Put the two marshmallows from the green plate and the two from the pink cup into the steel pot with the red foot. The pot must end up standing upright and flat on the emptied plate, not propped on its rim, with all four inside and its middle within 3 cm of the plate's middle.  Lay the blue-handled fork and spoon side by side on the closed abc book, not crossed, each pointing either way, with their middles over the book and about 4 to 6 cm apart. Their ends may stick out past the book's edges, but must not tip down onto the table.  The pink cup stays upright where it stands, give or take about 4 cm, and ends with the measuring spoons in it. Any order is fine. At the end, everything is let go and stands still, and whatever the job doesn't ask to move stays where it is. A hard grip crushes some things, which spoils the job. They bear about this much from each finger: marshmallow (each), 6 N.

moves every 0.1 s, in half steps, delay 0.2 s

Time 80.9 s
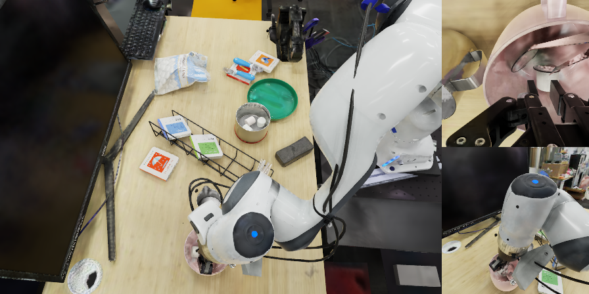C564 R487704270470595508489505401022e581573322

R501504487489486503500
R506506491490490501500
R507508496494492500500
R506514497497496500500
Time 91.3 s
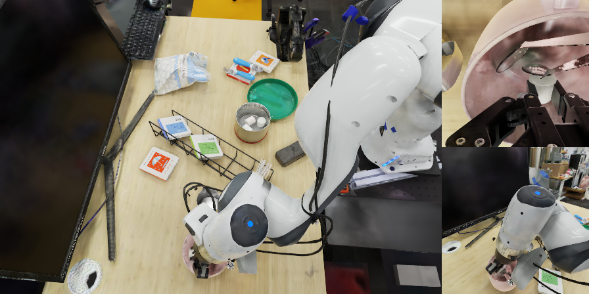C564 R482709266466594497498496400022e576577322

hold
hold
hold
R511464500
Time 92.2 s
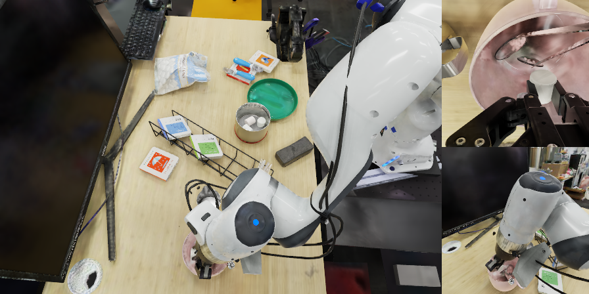C564 R485699265466594497498497400022e582572323

R569350544500508497500
R570364566500514494500
R560396585501518493500
R551424593500518494500
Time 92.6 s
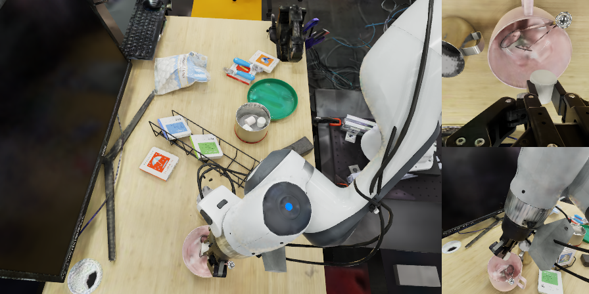C564 R494676267468595498496497400022e597559330

R543444593500516494500
R530464572499512496500
R524470572499512496500
R523472576499514496500
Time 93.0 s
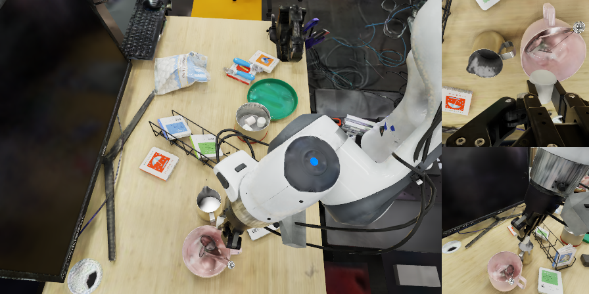C564 R502663279472596501487498401022e611552336

R524470586499516496500
R516472575499512499500
R516472578499512499500
R517474582499514499500
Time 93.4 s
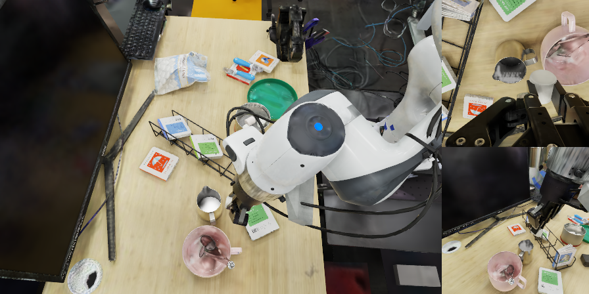C564 R507660290476597503481498402022e618550340

R520476590499516499500
R514478576499514499500
R516482581499514499500
R516484583499514499500
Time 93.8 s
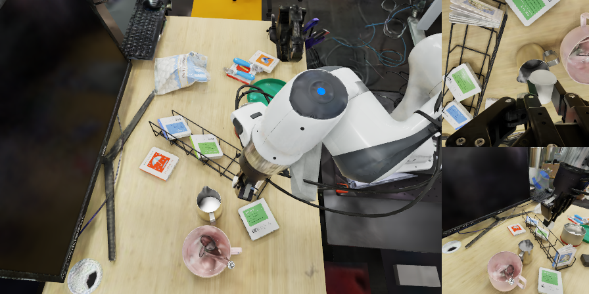C564 R511658301479598504474498403022e625548343

R517486593499516499500
R512486579499512499500
R513490581499512499500
R514492585499514499500
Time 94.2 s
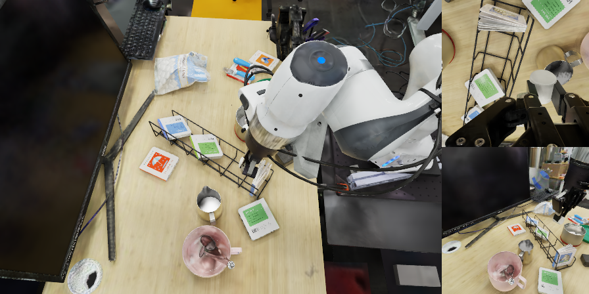C564 R516657312482598504467498406022e631548345

R515496593499516499500
R510494581499514499500
R510500581499514499500
R512504582499514499500
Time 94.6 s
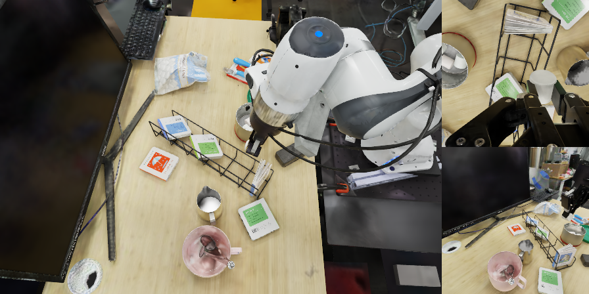C564 R520657324486599505461499408022e636548348

R513510592499516499500
R507508578499514499500
R506514579499514499500
R506522579499514499500
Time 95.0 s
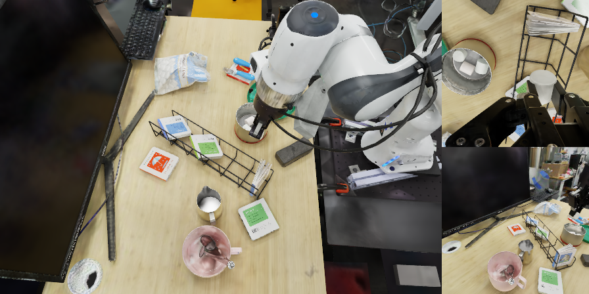C564 R523660335489599504455499411022e639548349

R509530588499516499500
R502524575499514501500
R497532571499514501500
R493542569499516501500
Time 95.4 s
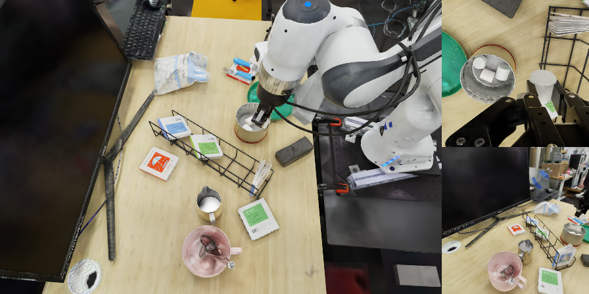C564 R528664346494600504449500414022e639548350

R493556572499516501500
R488550564500514503500
R482562558499514501500
R479572552499516501500
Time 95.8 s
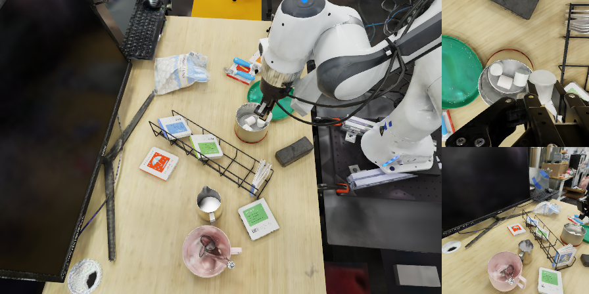C564 R531671354496600502443500418022e638548350

R479584552499516499500
R478574548500514500500
R475578543500514500500
R472576534500514500500
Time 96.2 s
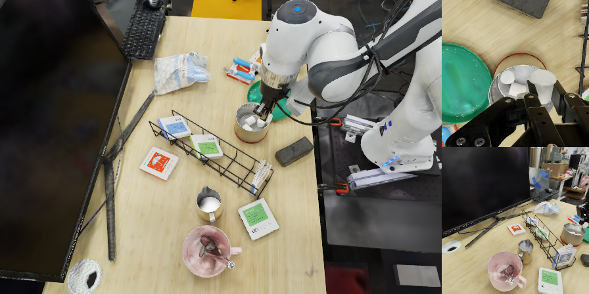C564 R533680360498600500438499422022e632548351

R470574530501512501500
R472570528501510501500
R470556527501508501500
R472546526503506503500
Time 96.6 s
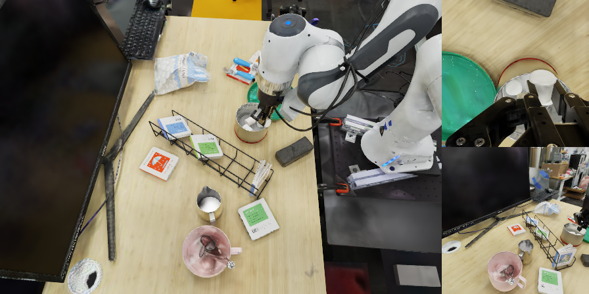C564 R534691362501600499433500425022e622548351

R470538524503504503500
R469536523
R472542523
R475548523
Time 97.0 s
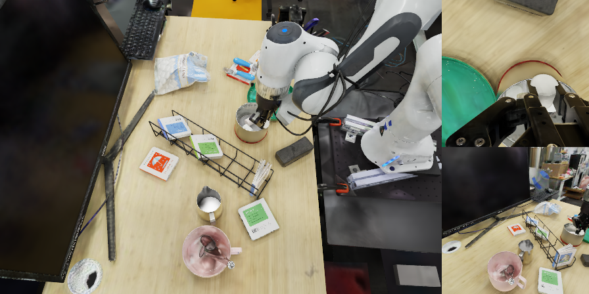C564 R534695362501600498432499427022e617549351

R475550523
R477556523
R480560523
R480562523506502500512
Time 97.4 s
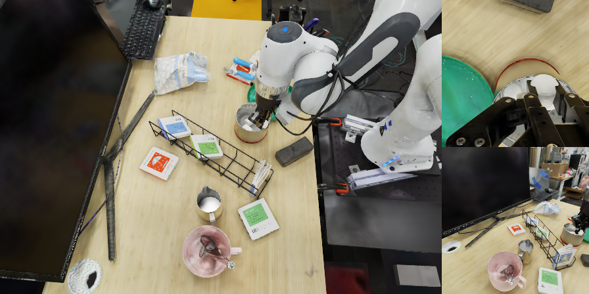C564 R533695362499600498432498427022e616549351

R483562523504502499512
R487560521506502497509
R485548518
R475526517
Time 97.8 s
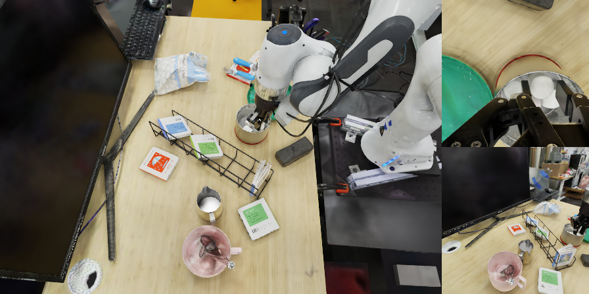C564 R533698363499600498431498427034e614550351

R472512514
R472504511
R479502510
R487500507
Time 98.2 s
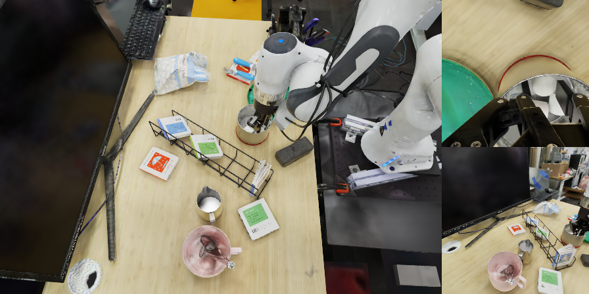C564 R532703364500600499431499427034e608552350

R494500506
hold
hold
hold
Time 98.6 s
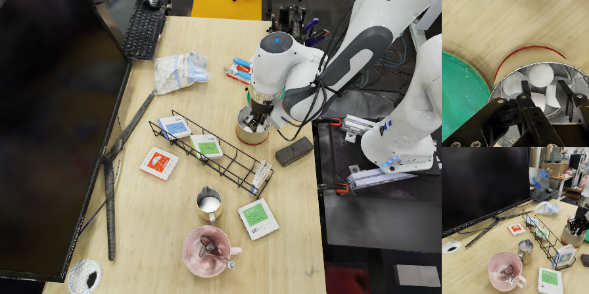C564 R530703365499600500431499428034e606552351

hold
hold
hold
hold
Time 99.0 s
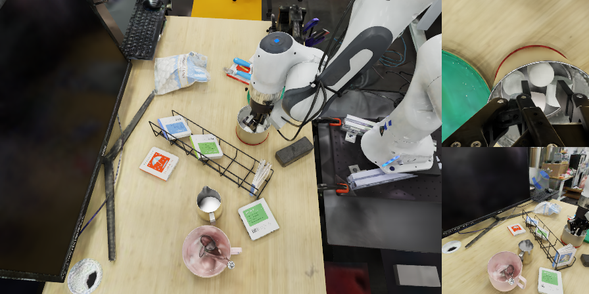C564 R530703365499600500431499427034e606552351

hold
hold
hold
R504464499
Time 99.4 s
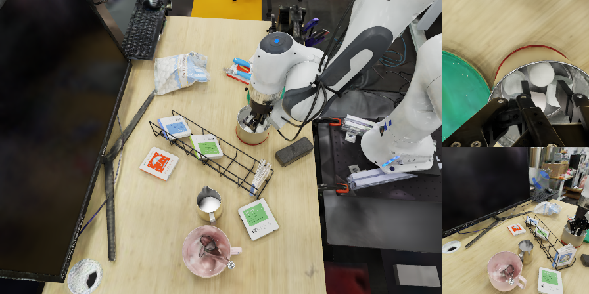C564 R530703365499600500431500428034e607552351

R504428499
R493414499499514499500
R483408497499530499500
R467426496497540500500
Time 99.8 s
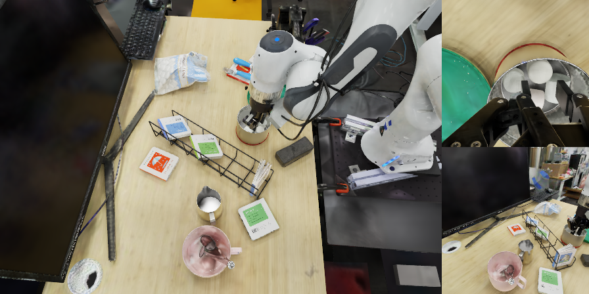C564 R529700365499600501430500428034e609551351

R458448495499544499500
R467472493499534496500
R467486493499530496500
R467496496497528494500
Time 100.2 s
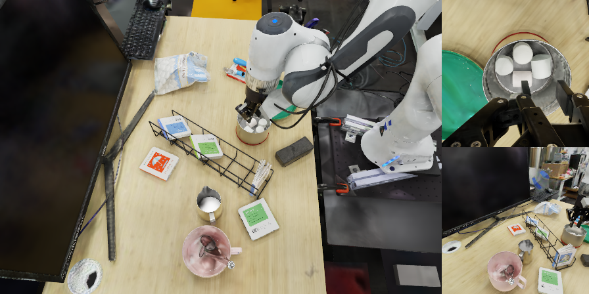C564 R524690365497600500418498443034e615550351

R466502497497526494500
R467504496497524494500
R476506496497516494500
R479508493497514494500
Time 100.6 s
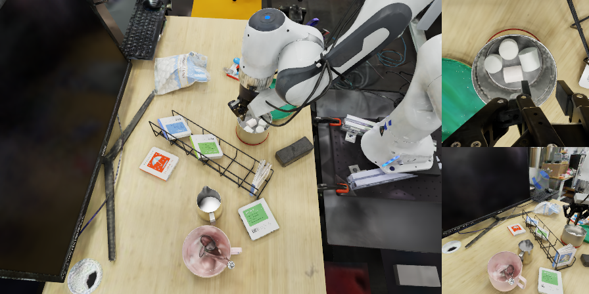C564 R520688365497600501411498455034e614550351

R482508493497514494500
R480508492497516494500
R480508492497514494500
R484510493497512494500
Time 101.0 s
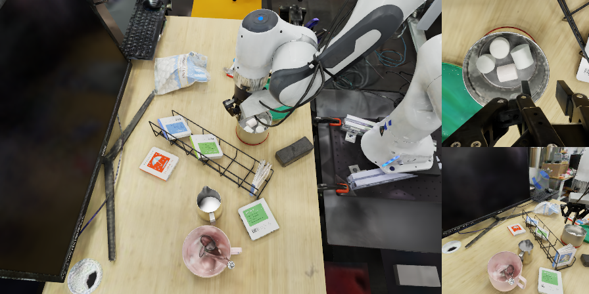C564 R517688365497600501408498462034e611551350

R487512493496510496500
R493510493496508496500
R494508492496504496500
R494506492496502496500
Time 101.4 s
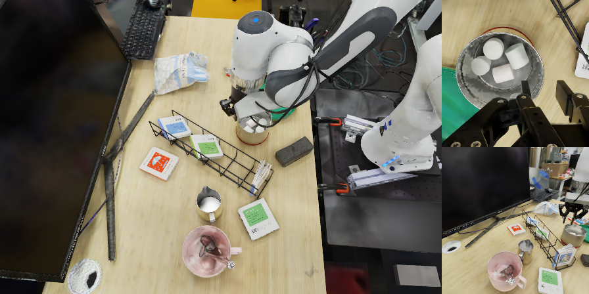C564 R516689365498600502406498467034e609551350

R494504492
R494504492
R494504492
R496504490
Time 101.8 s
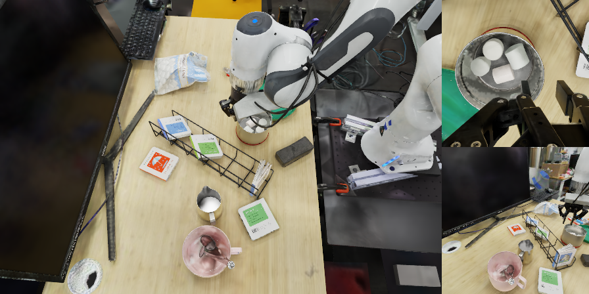C564 R516689365498600502405499468034e608552350

R497502492
R497502494
hold
hold
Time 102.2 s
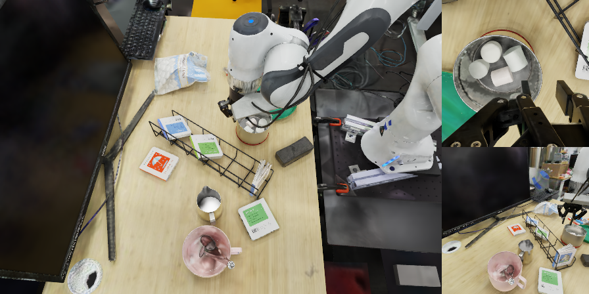C564 R515690364500600500405500469034e607552350

hold
hold
hold
hold
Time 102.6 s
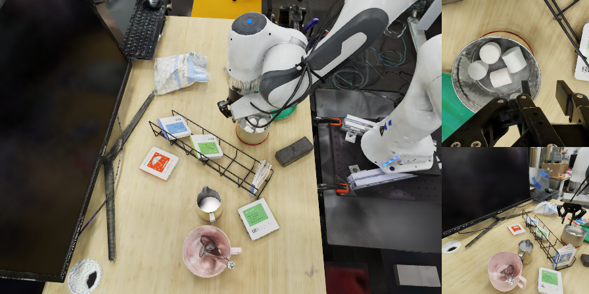C564 R515690364500600500405500469034e606552350

hold
hold
hold
R499522501
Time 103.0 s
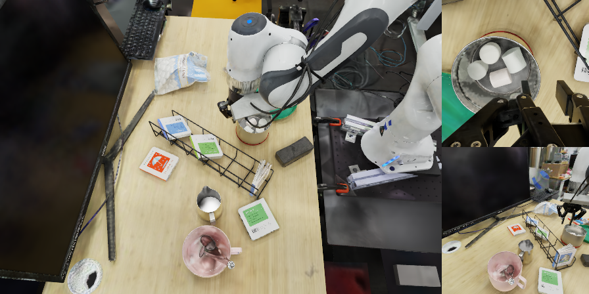C564 R515690364500600500405500468034e606552350

R497544500
R496558501
R494562503
R493556504
R492546503
R492532503
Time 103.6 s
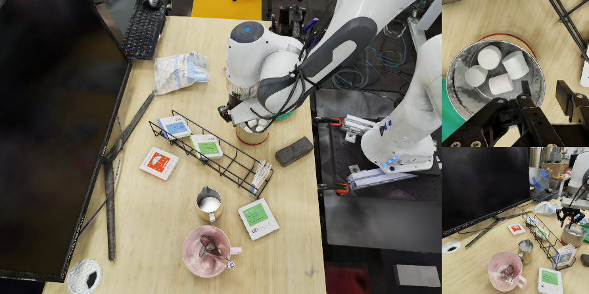C564 R515696363501600499405501468034e602554350

R492524500
R490516499
R490510499
R490508499501500504467
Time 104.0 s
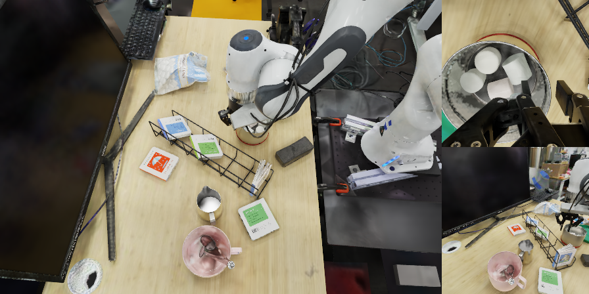C564 R516701364502600499405501468034e598556350

R490506499501500504467
R490506499501500504470
R493506499500500503480
R497504500500500503490
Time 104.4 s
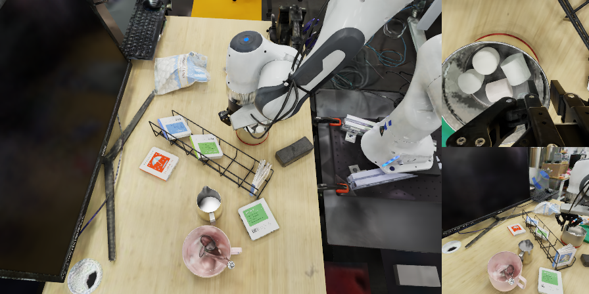C564 R515702364501600500405501468016e598556350

R497504500500500503492
R500488500500500500492
R504472499500500500492
R504448499
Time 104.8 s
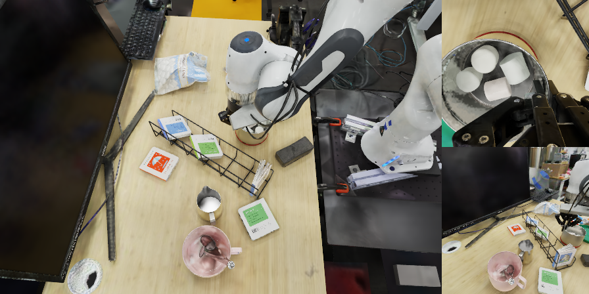C564 R514702364500600500405500468008e597556350

R506424497
R510428499
R513438499
R516454501
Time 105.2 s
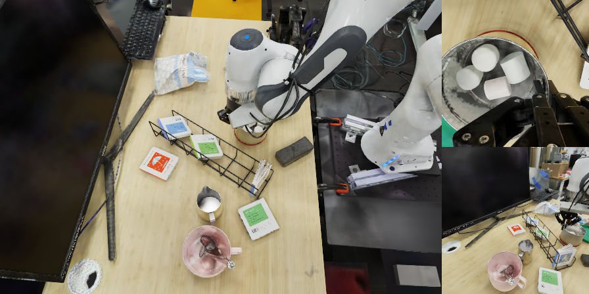C564 R513699364499600499405499468008e599555350

R517466503
R518472504
R518474504
R514474506
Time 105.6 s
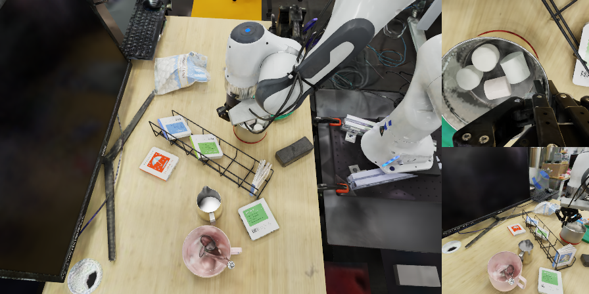C564 R513695363498600499405498468008e602554350

R511480506
R509488506
R507498507
R506504506
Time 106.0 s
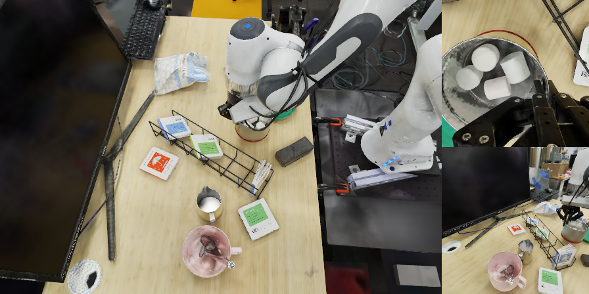C564 R514692363500600499406500467008e604553350

R501506504
R499504501
R497502500
R496502501
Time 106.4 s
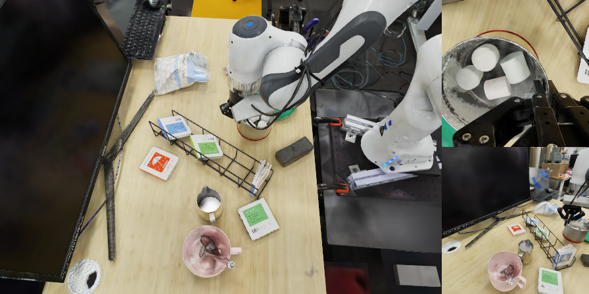C564 R515692364500600500405500468008e606552350

R496502501
R496502501
R496502501
R496502501
R496502501
R496502501
R496502499
R509484523
R521466544
R534464568
R550466580
R561474580
